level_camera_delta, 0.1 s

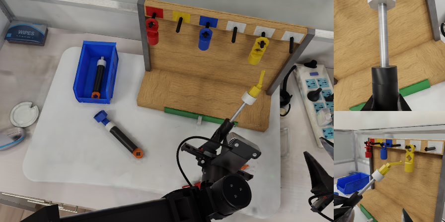R 296 557 167, -60 -16 78, 79 3 62, 46. L 129 648 229, 24 27 93, 87 37 -33, 24. Camera 817, 0 91 41, 100 0 0

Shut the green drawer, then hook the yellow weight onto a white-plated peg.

R500500500500500500501 L485495496505509522476
